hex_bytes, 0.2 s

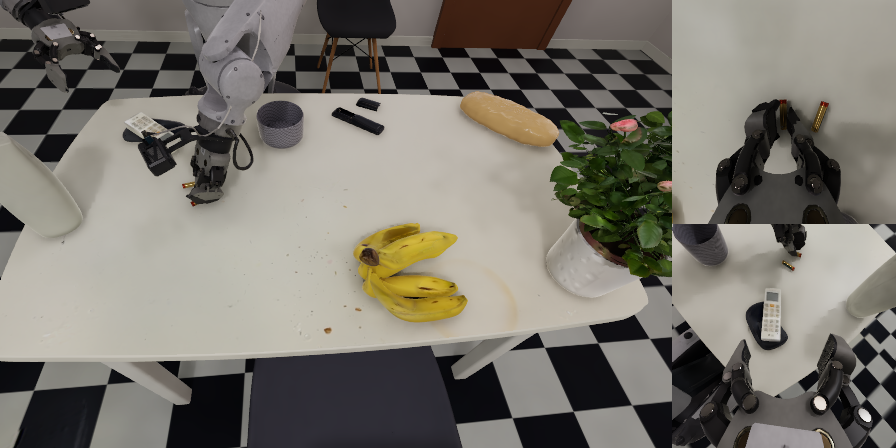R -462 406 645, 63 62 -47, -56 -6 -83, 99. L -235 526 451, -35 88 -33, -58 8 81, 9. Camera 541, 5 80 60, 100 -6 0

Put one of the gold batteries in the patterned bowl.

8008008008008008002C27F57F67FF8017F2801FFF
